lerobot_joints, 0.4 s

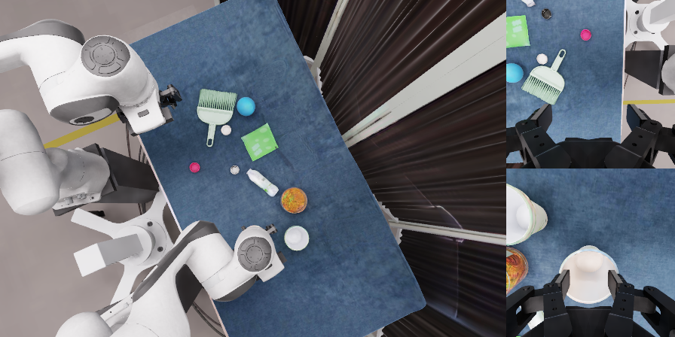R joints 7 -1 7 -151 0 150 49, 416 -149 121, 0 0 -100, -99 -17 0, 46. L joints 1 -40 -1 -154 0 112 46, 324 249 311, -3 1 -100, -100 2 3, 85. Camera 453 -58 1165, 4 9 -99, 91 -41 0
{"right_j1.pos": 6.9, "right_j2.pos": -0.7, "right_j3.pos": 6.7, "right_j4.pos": -151.1, "right_j5.pos": 0.0, "right_j6.pos": 150.5, "right_j7.pos": 49.0, "right_grip.pos": 54, "left_j1.pos": 0.5, "left_j2.pos": -39.8, "left_j3.pos": -1.0, "left_j4.pos": -153.7, "left_j5.pos": -0.1, "left_j6.pos": 111.9, "left_j7.pos": 45.7, "left_grip.pos": 100}

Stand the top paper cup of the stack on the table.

{"right_j1.pos": 7.0, "right_j2.pos": 1.8, "right_j3.pos": 6.7, "right_j4.pos": -151.4, "right_j5.pos": -0.7, "right_j6.pos": 153.3, "right_j7.pos": 49.2, "right_grip.pos": 54, "left_j1.pos": 0.5, "left_j2.pos": -39.8, "left_j3.pos": -1.0, "left_j4.pos": -153.7, "left_j5.pos": -0.1, "left_j6.pos": 111.9, "left_j7.pos": 45.7, "left_grip.pos": 100}
